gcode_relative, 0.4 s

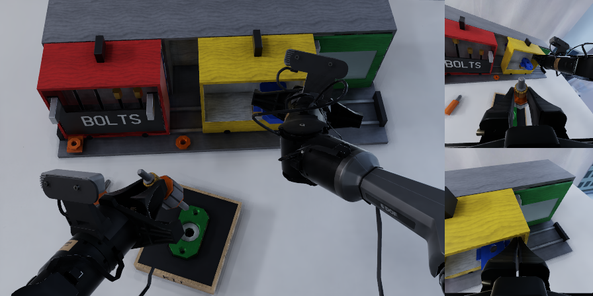R 442 -116 125, 79 -17 -59, -23 -97 -2, 0. L 240 110 195, 82 -43 -39, -27 -88 40, 20. Camera -9 17 755, 48 0 -88, 1 -100 0

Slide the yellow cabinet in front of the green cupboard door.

T1 G91 G1 X3.5 Y-53.9 Z0.7 A-0.2 B-0.2 C0.0 S0.0
T2 G91 G1 X0.0 Y0.0 Z0.0 A0.0 B0.0 C0.0 S7.9
